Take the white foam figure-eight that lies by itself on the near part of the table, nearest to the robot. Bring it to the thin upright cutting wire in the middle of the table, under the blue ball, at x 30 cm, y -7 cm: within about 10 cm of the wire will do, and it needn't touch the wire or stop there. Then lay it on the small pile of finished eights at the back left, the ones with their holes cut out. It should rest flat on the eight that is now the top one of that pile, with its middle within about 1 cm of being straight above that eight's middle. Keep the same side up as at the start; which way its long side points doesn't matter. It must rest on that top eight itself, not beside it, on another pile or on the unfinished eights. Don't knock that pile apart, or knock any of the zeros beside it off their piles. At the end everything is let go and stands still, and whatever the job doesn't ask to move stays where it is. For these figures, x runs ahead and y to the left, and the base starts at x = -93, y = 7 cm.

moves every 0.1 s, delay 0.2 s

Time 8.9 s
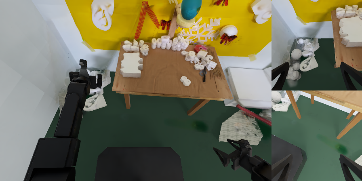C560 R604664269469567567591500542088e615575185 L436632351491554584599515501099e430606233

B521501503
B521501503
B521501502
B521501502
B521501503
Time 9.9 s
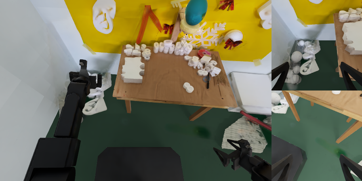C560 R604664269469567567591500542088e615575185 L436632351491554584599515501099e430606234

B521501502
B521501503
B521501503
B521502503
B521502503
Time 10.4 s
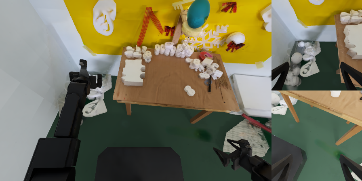C560 R604664269469567567591500542088e615575185 L436632351491554584599515501099e430606233

B521502503
B521501502
B520501502
B520501502
B520501503
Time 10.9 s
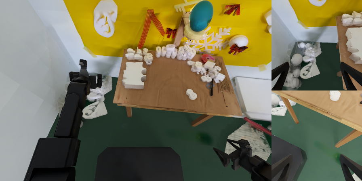C560 R604664269469567567591500542088e615575185 L436632351491554584599515501099e430606233

B521501503
B521501503
B521501503
B521501502
B521501502
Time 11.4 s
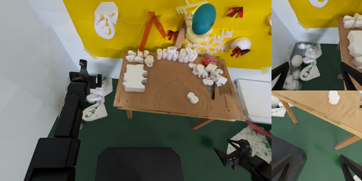C560 R604664269469567567591500542088e615575185 L436632351491554584599515501099e430606233

B521501502
B521501503
B521501503
B520501503
B520501503
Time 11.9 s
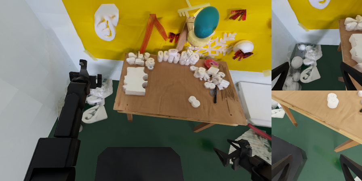C560 R604664269469567567591500542088e615575185 L436632351491554584599515501099e430606233

B520501502
B521501502
B521501503
B521501503
B521501503
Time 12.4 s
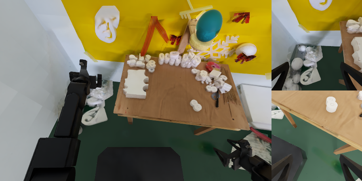C560 R604664269469567567591500542088e615575185 L436632351491554584599515501099e430606233

B521502503
B521502502
B521502502
B521501502
B520501503
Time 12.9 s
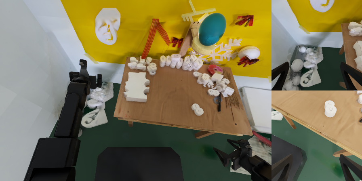C560 R604664269469567567591500542088e615575185 L436632351491554584599515501099e430606233

B520501503
B520501503
B521501503
B521501503
B521501502
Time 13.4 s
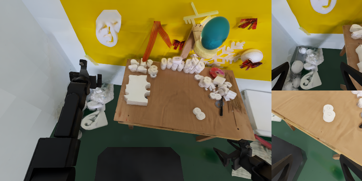C560 R604664269469567567591500542088e615575185 L436632351491554584599515501099e430606234

B521501502
B521501503
B521501503
B521501503
B521501503
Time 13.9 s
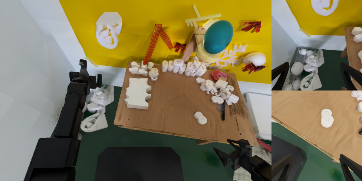C560 R604664269469567567591500542088e615575185 L436632351491554584599515501099e430606233

B521501503
B520501502
B520501502
B520501503
B521501503
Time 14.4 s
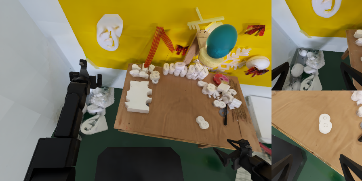C560 R604664269469567567591500542088e615575185 L436632351491554584599515501099e430606233

B521501503
B521501502
B521501502
B521501502
B521501503
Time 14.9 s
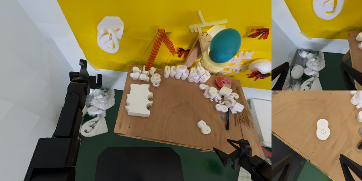C560 R604664269469567567591500542088e615575185 L436632351491554584599515501099e430606233

B521501503
B521501503
B521501503
B521501502
B520501502
